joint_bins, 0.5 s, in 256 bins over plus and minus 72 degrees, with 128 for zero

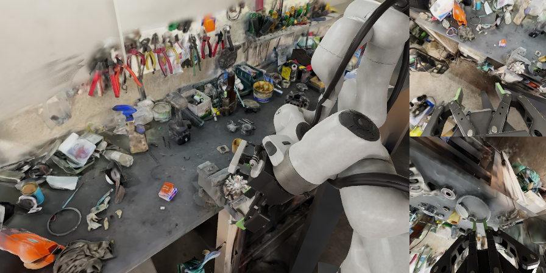R joints 15 -1 19 -157 -74 148 -77, 368 -129 84, 47 -30 -83, 7 95 -31, 21. L joints 4 -63 7 -161 0 126 11, 346 356 397, 48 -2 -88, -2 -100 2, 87. Camera 324 808 997, 20 -74 -64, -96 -27 1

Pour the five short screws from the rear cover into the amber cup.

119 124 117 130 145 138 103 59 128 128 128 128 128 128 128 255
